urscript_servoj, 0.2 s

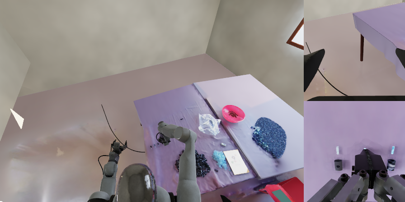R joints 32 79 -121 59 -40 45 -5, 567 -160 12, 0 0 -100, -38 92 0, 2. L joints 76 -80 -32 -115 -5 24 6, 539 230 172, 95 -11 -29, -12 -99 -2, 98. Camera -84 -57 1348, 68 0 -73, -3 -100 -2
servoj([0.5661, 1.3862, -2.1055, 1.0237, -0.6982, 0.7871, -0.0851]) # right
rq_move(250) # right
servoj([1.3238, -1.4027, -0.5516, -2.0015, -0.0946, 0.4231, 0.1058]) # left
rq_move(0) # left

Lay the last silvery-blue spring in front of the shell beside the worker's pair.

servoj([0.5710, 1.3867, -2.1055, 1.0268, -0.6950, 0.7892, -0.0870]) # right
rq_move(219) # right
